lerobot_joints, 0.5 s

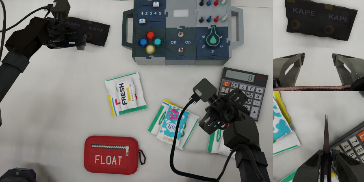R joints -13 11 43 18 25 -74, 329 -335 81, 21 10 -97, 71 -70 8, 15. L joints -15 47 -24 0 64 -13, 527 148 71, 4 -1 -100, -6 -100 1, 62. Camera 297 -187 860, 9 13 -99, 4 -99 -13
{"right_j1.pos": -13.4, "right_j2.pos": 11.1, "right_j3.pos": 42.9, "right_j4.pos": 17.5, "right_j5.pos": 25.3, "right_j6.pos": -73.7, "right_grip.pos": 23, "left_j1.pos": -15.3, "left_j2.pos": 46.9, "left_j3.pos": -23.8, "left_j4.pos": 0.3, "left_j5.pos": 63.8, "left_j6.pos": -13.0, "left_grip.pos": 92}

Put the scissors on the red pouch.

{"right_j1.pos": 1.1, "right_j2.pos": 6.7, "right_j3.pos": 52.3, "right_j4.pos": 14.9, "right_j5.pos": 21.9, "right_j6.pos": -65.1, "right_grip.pos": 0, "left_j1.pos": -15.3, "left_j2.pos": 46.9, "left_j3.pos": -23.8, "left_j4.pos": 0.3, "left_j5.pos": 63.8, "left_j6.pos": -13.0, "left_grip.pos": 92}
